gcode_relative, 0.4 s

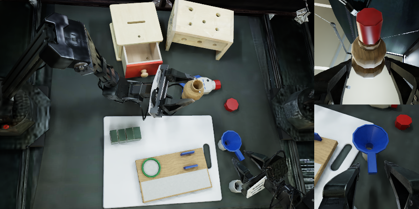R -151 -205 63, 77 38 -51, 45 -89 1, 40. L 7 -19 218, -21 -82 54, 97 -26 -1, 52. Camera -252 200 863, 32 -18 -93, -6 -98 17

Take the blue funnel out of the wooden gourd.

T1 G91 G1 X-7.9 Y-4.0 Z5.4 A-0.1 B-0.1 C0.1 S40.4
T2 G91 G1 X0.0 Y0.0 Z0.0 A0.0 B0.0 C0.0 S39.5
